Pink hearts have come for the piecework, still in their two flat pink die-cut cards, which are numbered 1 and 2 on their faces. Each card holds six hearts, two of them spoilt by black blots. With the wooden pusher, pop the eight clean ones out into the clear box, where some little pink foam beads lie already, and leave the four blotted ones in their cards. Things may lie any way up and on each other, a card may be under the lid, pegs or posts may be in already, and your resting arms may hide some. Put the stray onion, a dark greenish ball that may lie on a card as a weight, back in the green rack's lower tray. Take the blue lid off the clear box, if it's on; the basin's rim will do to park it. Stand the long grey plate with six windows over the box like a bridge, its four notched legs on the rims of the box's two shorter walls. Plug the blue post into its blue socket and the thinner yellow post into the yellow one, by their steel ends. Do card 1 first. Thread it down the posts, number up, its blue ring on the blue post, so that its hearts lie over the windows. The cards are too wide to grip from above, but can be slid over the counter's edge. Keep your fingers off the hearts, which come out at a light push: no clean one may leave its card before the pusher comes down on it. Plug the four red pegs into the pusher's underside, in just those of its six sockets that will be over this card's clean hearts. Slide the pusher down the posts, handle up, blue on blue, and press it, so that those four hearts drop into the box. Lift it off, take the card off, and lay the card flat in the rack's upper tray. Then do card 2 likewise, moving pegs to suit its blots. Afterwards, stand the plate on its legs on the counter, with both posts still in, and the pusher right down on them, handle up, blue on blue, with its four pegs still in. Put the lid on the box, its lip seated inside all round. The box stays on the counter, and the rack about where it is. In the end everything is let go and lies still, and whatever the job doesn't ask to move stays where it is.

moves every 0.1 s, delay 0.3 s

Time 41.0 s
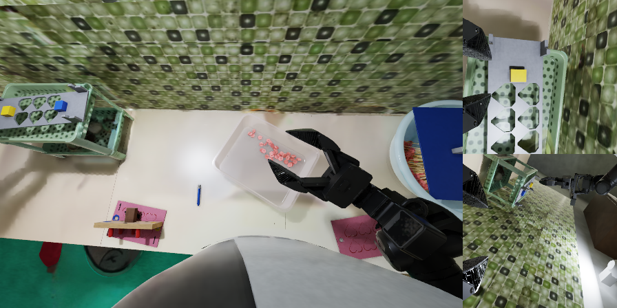C575 R518582278413482547549451572061e603576175 L344590299498590544600500506043e381507204

L500501505
L500500503
hold
hold
hold
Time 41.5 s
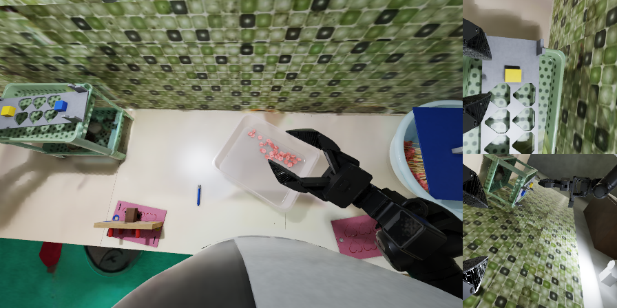C575 R518582278413482547549451572061e603576175 L344590301497591542600500506043e380509208

hold
L499505510
L499509518
L500510519
L499506510
L499506506
L499508505
L500510505
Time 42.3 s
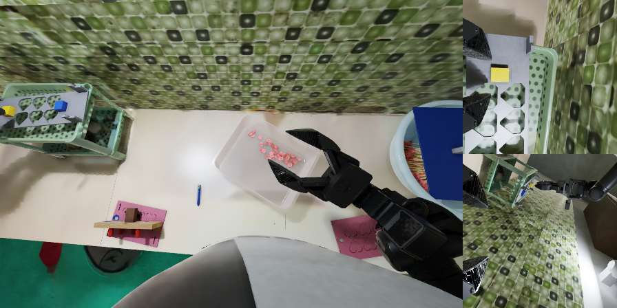C575 R518582278413482547549451572061e603576175 L344593307498591542600500506043e379511213

L499509503
L499507503
L499506502
L499506502
L499506502
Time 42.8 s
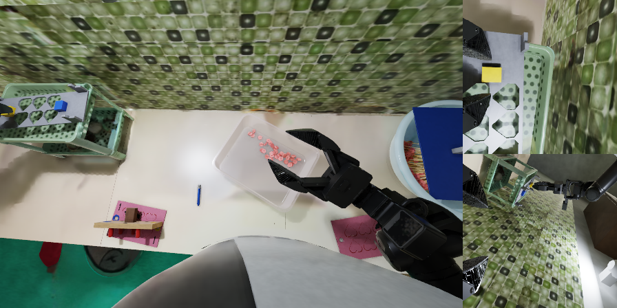C575 R518582278413482547549451572061e603576175 L343597310497591542600500506043e379512216

L499506502
L499504501500500500460
L499502499500500500460
L500501499500500500467
L500501499500500500480
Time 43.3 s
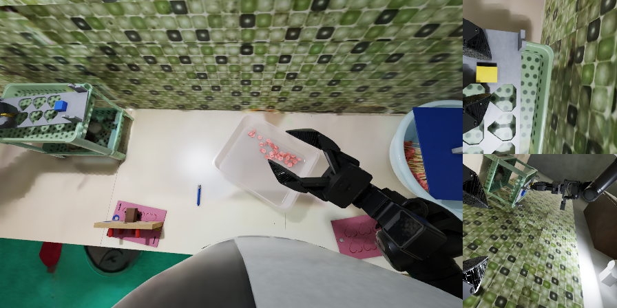C575 R518582278413482547549451572061e603576175 L343599311498590543600500506034e379513217

L500501499499500500480
L500501499499500500480
hold
hold
hold
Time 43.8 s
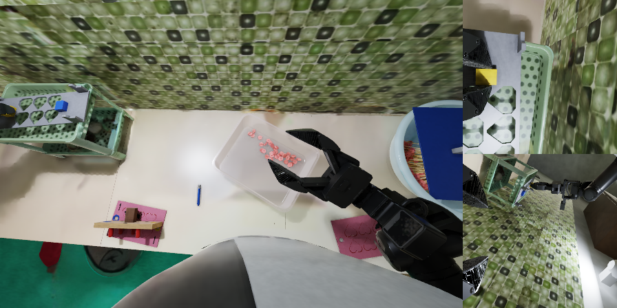C575 R518582278413482547549451572061e603576175 L343599311497591542600500506021e379513217

hold
L500481499
L500461499
L501466506
L501485507503500500490
L501498502
L501498501
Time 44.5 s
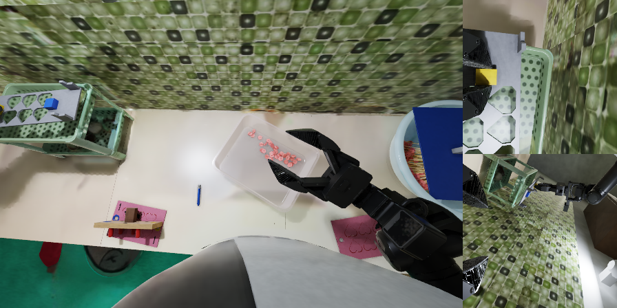C575 R518582278413482547549451572061e603576175 L343590310497591541600500507021e379513217

L501498501
L501498501
L501499501
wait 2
L500499501
L500499501
hold
